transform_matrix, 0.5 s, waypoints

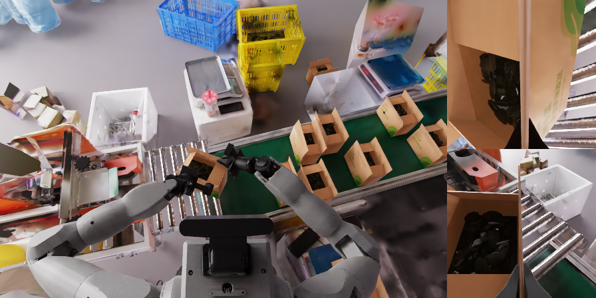R 539 24 341, 35 83 -43, 91 -42 -6, 3. L 466 130 337, 49 -19 -85, -79 32 -53, 3. Camera 23 3 1418, 47 0 -88, -1 -100 -1
right matrix: 0.225 0.908 0.354 0.539 0.372 -0.416 0.830 0.024 0.901 -0.055 -0.431 0.341; gripper: 0.003
left matrix: -0.373 -0.786 0.493 0.466 -0.928 0.322 -0.188 0.130 -0.011 -0.528 -0.849 0.337; gripper: 0.003

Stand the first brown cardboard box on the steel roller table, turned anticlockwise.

right matrix: 0.046 0.998 -0.030 0.586 0.427 0.008 0.904 0.121 0.903 -0.055 -0.426 0.348; gripper: 0.000
left matrix: 0.030 -0.782 0.622 0.470 -0.999 -0.011 0.035 0.183 -0.021 -0.623 -0.782 0.332; gripper: 0.000
